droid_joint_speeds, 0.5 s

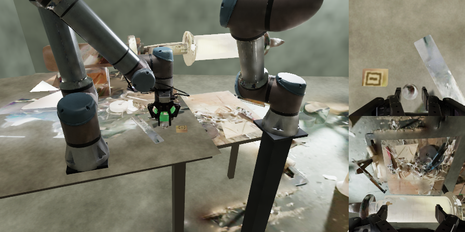R joints 44 -128 110 -94 -69 -42, 370 -453 737, 51 0 -86, -1 100 -1, 88. L joints 1 -94 145 -140 -91 -78, 134 86 330, -1 0 -100, 18 98 0, 42. Camera -734 266 876, 84 -22 -50, -25 -97 0

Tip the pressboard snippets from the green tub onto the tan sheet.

[-0.20, -0.26, 0.32, 0.75, 0.47, -1.37, 0.05, 0.25, -0.44, -0.18, 0.63, 0.00, 0.25, 0.52]
